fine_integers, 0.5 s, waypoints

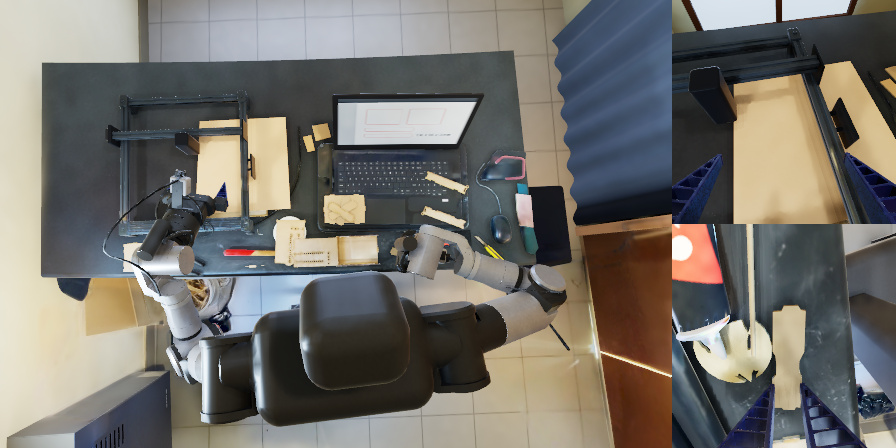R 174 -211 12, 1 0 -100, -96 29 -1, 23. L 433 315 168, 77 -22 -60, -27 -96 1, 103. Camera 175 -14 1234, 9 -1 -100, -13 -99 0
17393,-21126,1240,-18682,25120,-69,2282,43261,31519,16754,26702,-3607,13403,10340

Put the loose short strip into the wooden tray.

17316,-21225,2466,-18711,25155,23,0,43261,31519,16754,26702,-3607,13403,10340
